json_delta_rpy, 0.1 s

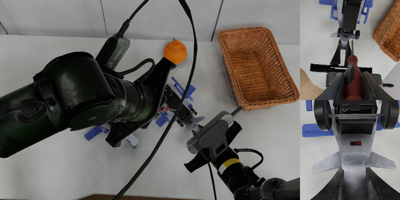R 287 -108 115, 76 40 -51, 61 -71 36, 16. L 237 5 335, 37 -37 -85, 68 -52 52, 18. Camera 16 0 761, 48 4 -88, 7 -100 0

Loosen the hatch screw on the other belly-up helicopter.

{"right": {"position": {"x": 3.9, "y": -2.5, "z": -8.0}, "rotation": {"roll": 3.5, "pitch": 3.5, "yaw": -1.6}, "grip": 0.00}, "left": {"position": {"x": 22.8, "y": 5.7, "z": -9.0}, "rotation": {"roll": -4.5, "pitch": -0.5, "yaw": 3.3}, "grip": 0.00}}
